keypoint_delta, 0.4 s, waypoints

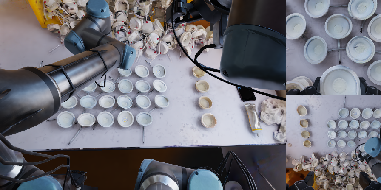R 147 334 355, -3 89 45, -100 -1 -5, 87. L -105 767 542, 0 100 1, -65 1 -76, 72. Camera 861, 8 89 45, 100 -8 0

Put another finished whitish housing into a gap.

R500500500495500500504500500 L505504500527499530474500469
